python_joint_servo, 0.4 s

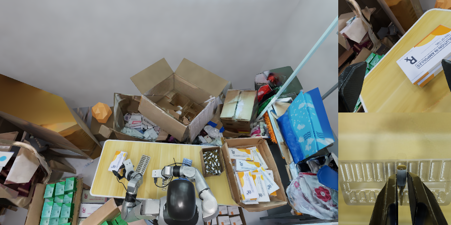R joints -89 8 94 34 70 58 15, 212 93 24, -2 13 -99, 100 0 -2, 9. L joints 2 42 15 -31 -56 59 72, 235 382 144, 46 81 -36, 66 -58 -48, 81. Camera -87 45 1249, 57 3 -82, 5 -100 0
right.servo_j([-1.550, 0.142, 1.637, 0.598, 1.225, 1.012, 0.268])
right.gripper.move(0.009)
left.servo_j([0.033, 0.730, 0.270, -0.548, -0.978, 1.027, 1.251])
left.gripper.move(0.081)

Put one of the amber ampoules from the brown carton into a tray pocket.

right.servo_j([-1.543, 0.156, 1.645, 0.613, 1.219, 1.014, 0.263])
right.gripper.move(0.024)
left.gripper.move(0.082)
